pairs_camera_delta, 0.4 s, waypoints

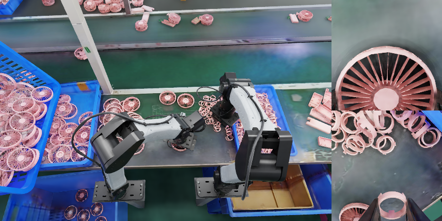R 231 54 790, 2 52 85, 66 63 -40, 26. L 68 141 855, 8 33 94, 94 29 -18, 88. Camera 825, -2 -52 -86

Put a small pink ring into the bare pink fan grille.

R: position x=+0 y=+0 z=+0 rotation rx=+0.0 ry=-0.1 rz=+0.1 grip=-6 | L: position x=+2 y=-6 z=+1 rotation rx=+1.5 ry=+0.0 rz=-1.3 grip=-10
